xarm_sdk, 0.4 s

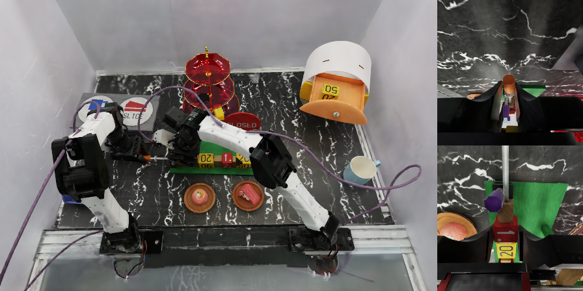R 283 125 50, 2 35 -94, 100 -4 0, 42. L 291 295 47, -2 -10 -99, 100 -5 -2, 20. Camera -189 3 940, 51 1 -86, -1 -100 -2
right.set_servo_cartesian([283.4, 125.4, 49.8, 179.9, -20.7, 87.5])
right.set_gripper_position(378)
left.set_servo_cartesian([291.1, 294.6, 46.8, -179.1, 6.0, 87.5])
left.set_gripper_position(177)

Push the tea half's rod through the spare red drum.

right.set_servo_cartesian([283.3, 125.2, 49.7, 180.0, -20.7, 87.5])
right.set_gripper_position(544)
left.set_servo_cartesian([291.2, 294.8, 48.1, -179.2, 6.0, 87.0])
left.set_gripper_position(328)
